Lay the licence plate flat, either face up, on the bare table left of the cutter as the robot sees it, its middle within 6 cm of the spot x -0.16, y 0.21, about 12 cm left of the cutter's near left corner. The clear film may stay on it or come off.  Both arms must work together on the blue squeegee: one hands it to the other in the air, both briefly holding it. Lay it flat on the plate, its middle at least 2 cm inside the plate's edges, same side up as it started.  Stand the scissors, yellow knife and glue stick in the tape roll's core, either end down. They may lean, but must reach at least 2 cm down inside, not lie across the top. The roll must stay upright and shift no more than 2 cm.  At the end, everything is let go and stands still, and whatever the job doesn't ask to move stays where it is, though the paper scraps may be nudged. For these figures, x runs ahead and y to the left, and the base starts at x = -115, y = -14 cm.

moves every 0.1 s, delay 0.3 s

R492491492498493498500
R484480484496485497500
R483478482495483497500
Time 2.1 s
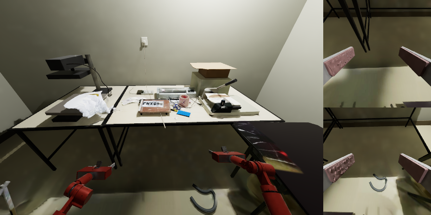C532 R599679377499567574600501500094e605640253 L401693364503566575600499498094e393643239 E500532

R483477482495484497500
R483477482495484497500
R483477482495483497500
R483477482495483497500
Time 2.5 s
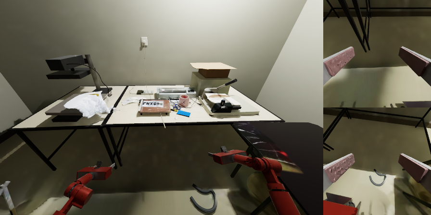C532 R591672369486573567597497523094e610639255 L401693364503566575600499498094e393643238 E500532

R482477482495483497500
R482477482495483497500
R482476481495483497500
R482477481495483497500
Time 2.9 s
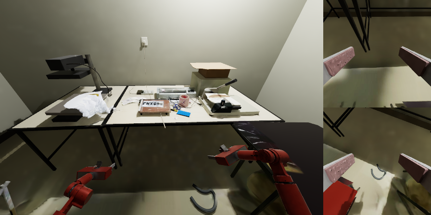C532 R584664361475580555588495547094e616635262 L401693364503566575600499498094e393643238 E500532

R482477482495483497500
R482478482496484497500
R482478482496484497500
R482478481495483497500
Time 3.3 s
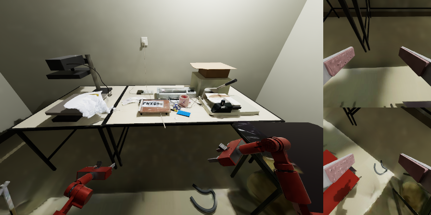C532 R577655352467586539573497569094e618630272 L401693364503566575600499498094e393643238 E500532

R481477481495483497500
R489486490497490499500
R496494499
R499498500
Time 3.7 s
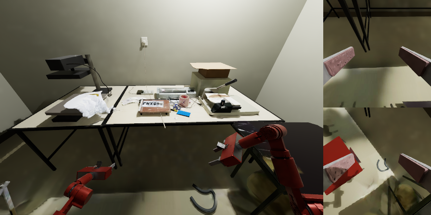C532 R570646344464590523553499585094e617625281 L401693364503566575600499498094e393643238 E500532

R499498500
R498498500
R498498500
hold
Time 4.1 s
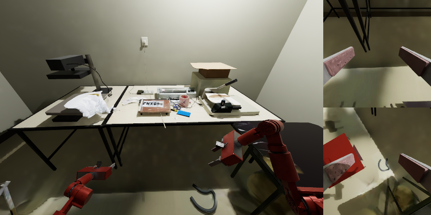C532 R568645343463590522551500586094e616623284 L401693364503566575600499498094e393643239 E500532

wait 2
L514490504501506506460
L528479507501511512460
L533476508501512513460
L532477509502513513460
L533476509502513513460
L533476509502513513470
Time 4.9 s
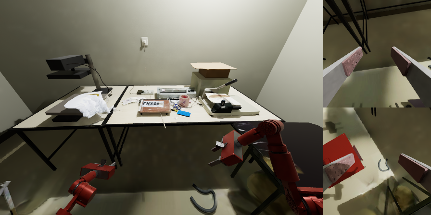C532 R568645343463590522551500586094e616623284 L411687366503566575598513485047e395643242 E500532

L533476509502513513486
L532476509502512513500
L532476509502512513500
L533476509502513513500
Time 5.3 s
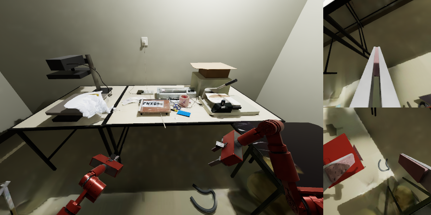C532 R568645343463590522551500586094e616623284 L425677369506565576589532466000e397643250 E500532

L533476509502513513500
L532476509502512513500
L533475510501513513500
L533475510501513513500
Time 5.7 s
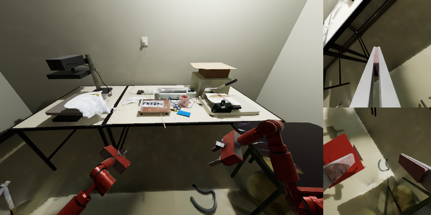C532 R568645343463590522551500586094e616623284 L439667373508563577573549452000e400641260 E500532

L533475509502513513500
L532476509502513513500
L533476509502512513500
L533476509502512513500
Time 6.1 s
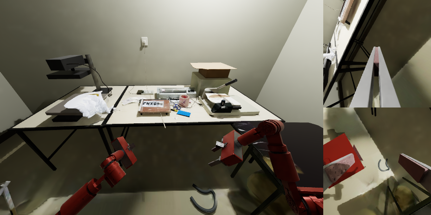C532 R568645343463590522551500586094e616623284 L453656377510563577550563441000e404636273 E500532

L533475509502513513500e513478532
L533475509502513513500e514476530
L532476509502513513500
L533475509502513513500
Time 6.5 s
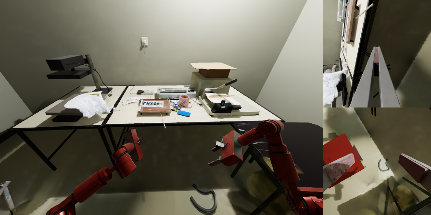C532 R568645343463590522551500586094e616623284 L467647380512563576525573436000e411629285 E500532

L534475509502512513500
L534475509502512513500
L519484505501507507500
L505494501
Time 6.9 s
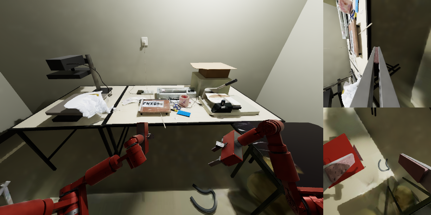C532 R568645343463590522551500586094e616623284 L482637384514564576497577436000e417619295 E500532

hold
hold
hold
B505499501
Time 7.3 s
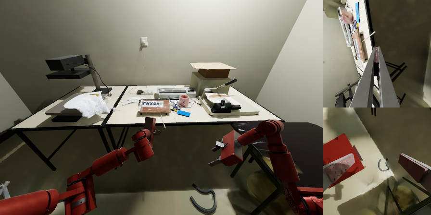C532 R568645343463590522551500586094e616623285 L487633385515564575488577437000e422613300 E500532

B510498502
B515497503
B517495504
B518495504
B518495504
B518495504
B518495504
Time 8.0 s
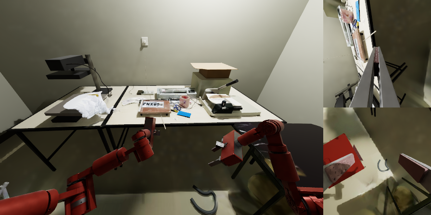C532 R572645342463590521550500587094e621622284 L490632383514564576489577437000e426613296 E500532

B518495504
B517495504
B517495504
B517494504
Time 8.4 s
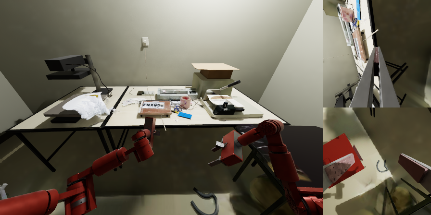C532 R568643345462590521549500587094e617621286 L486631385514564576489577437000e422612298 E500532

B518494504
B518494504
B518495503
B518495503
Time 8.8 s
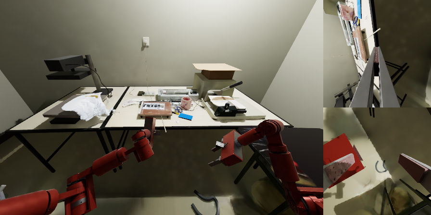C532 R569640343463590521549500587094e618618284 L487628383514564576489577437000e423609296 E500532

B518495504
B518495504
B517495504
B517495504
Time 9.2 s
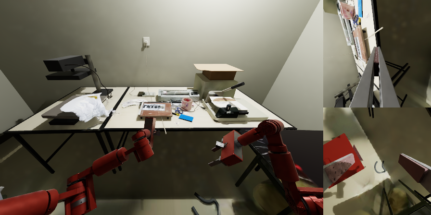C532 R570641348463590521550500586094e618619289 L488629389515564576488577437000e424609303 E500532

B517495504
B518495504
B518495504
B518495504
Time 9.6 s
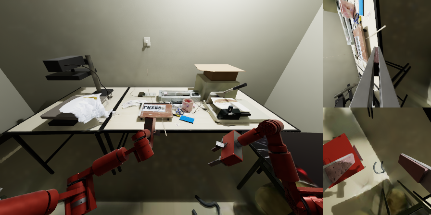C532 R569643344463590521549500587094e618620286 L487630384514564576489577437000e424611298 E500532

B518494504
B517494504
B518494504
B518495504
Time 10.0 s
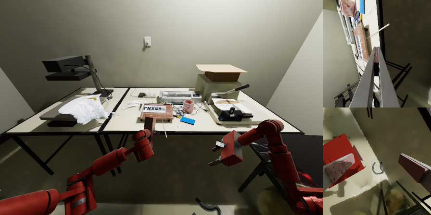C533 R571643345463590521550500587094e620621286 L490631386515564576488577437000e425612300 E500532

B518495504
B518495504
B517495504
B517495504
